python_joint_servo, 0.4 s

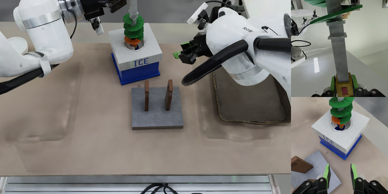R joints 8 -12 14 -135 60 151 -77, 537 -139 229, 41 58 -70, 82 -58 0, 42. L joints -31 11 14 -107 -116 117 -53, 653 23 385, 32 -94 11, 94 33 2, 31. Camera -13 -7 858, 51 -2 -86, -1 -100 2
right.servo_j([0.140, -0.215, 0.253, -2.354, 1.046, 2.641, -1.351])
right.gripper.move(0.042)
left.servo_j([-0.537, 0.199, 0.248, -1.865, -2.028, 2.040, -0.919])
left.gripper.move(0.031)

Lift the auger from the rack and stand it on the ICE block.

left.servo_j([-0.532, 0.210, 0.245, -1.880, -2.040, 2.026, -0.902])
left.gripper.move(0.000)
